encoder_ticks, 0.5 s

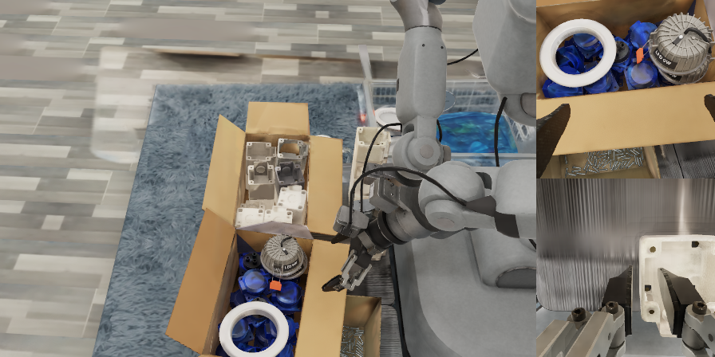R joints -41 77 -70 69 100 4 53, 189 22 50, 17 1 -98, 4 -100 0, 23. L joints 97 -65 -18 -110 -24 32 -12, 296 217 245, 55 -8 -83, -15 -99 -1, 100. Camera 352 844 1160, 5 -68 -74, -100 -7 -1
1584,2929,1248,2829,3189,2089,2656,23,3156,1309,1843,791,1779,2415,1911,100

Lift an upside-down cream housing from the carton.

1611,2881,1268,2960,3217,2073,2742,24,3156,1309,1843,791,1779,2415,1911,100
